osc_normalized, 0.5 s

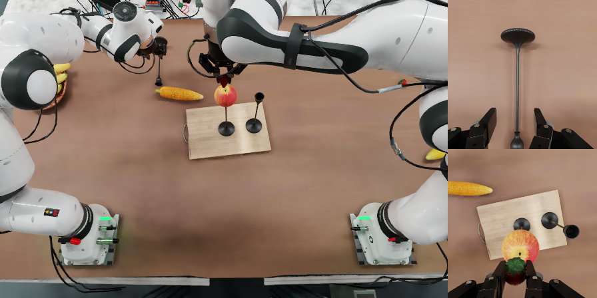R 378 27 370, -1 0 -100, -8 -100 0, 28. L 688 330 105, 34 2 -94, 3 -100 -1, 50. Camera -102 16 1030, 36 2 -93, 0 -100 -2

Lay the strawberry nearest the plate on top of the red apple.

[-0.002, -0.005, -0.170, 0.000, 0.000, 0.000, 1.00, 0.106, 0.003, -0.311, 0.000, 0.000, 0.000, -0.12]
